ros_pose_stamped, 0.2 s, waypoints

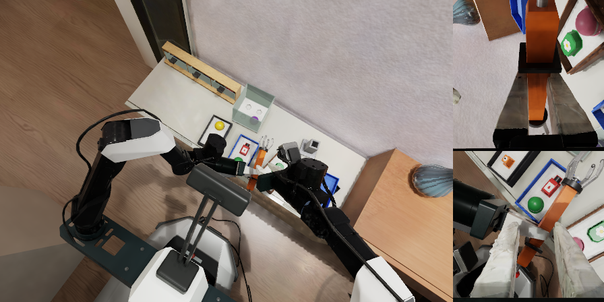R 368 -67 214, 33 63 -70, 67 -68 -30, 34. L 356 -50 124, 36 -85 -38, -2 40 -92, 18. Camera 203 -33 888, 22 13 -97, 50 -87 0
right_pose: {position: {x: 0.3683, y: -0.0671, z: 0.2138}, orientation: {x: -0.873, y: -0.298, z: -0.279, w: 0.267}}
right_gripper: {position: 0.0337}
left_pose: {position: {x: 0.3563, y: -0.0499, z: 0.1243}, orientation: {x: -0.106, y: 0.824, z: -0.538, w: 0.146}}
left_gripper: {position: 0.0180}

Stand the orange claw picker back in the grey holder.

right_pose: {position: {x: 0.3797, y: -0.0852, z: 0.1685}, orientation: {x: -0.937, y: -0.177, z: -0.176, w: 0.243}}
right_gripper: {position: 0.0340}
left_pose: {position: {x: 0.3483, y: -0.0665, z: 0.0938}, orientation: {x: -0.033, y: 0.825, z: -0.516, w: 0.227}}
left_gripper: {position: 0.0046}
